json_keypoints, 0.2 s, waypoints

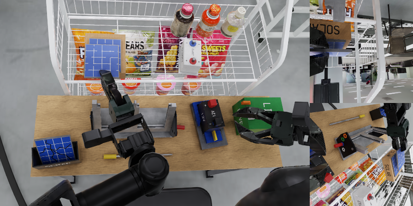R 329 -165 100, 32 72 -62, 91 -42 -1, 30. L 484 236 83, 90 38 -19, 21 0 98, 6. Camera 133 204 854, 31 -15 -94, -5 -99 14
{"right": {"points": [289.9, -251.4, 173.8, 306.1, -154.9, 99.8, 351.6, -176.0, 99.3]}, "left": {"points": [375.8, 190.6, 105.9, 487.0, 236.3, 95.7, 481.6, 236.4, 70.2]}}

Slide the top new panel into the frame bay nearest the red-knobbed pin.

{"right": {"points": [290.1, -251.4, 173.7, 306.2, -155.0, 99.7, 351.8, -176.1, 99.1]}, "left": {"points": [375.4, 187.5, 149.8, 488.1, 228.8, 140.1, 484.4, 229.3, 120.4]}}
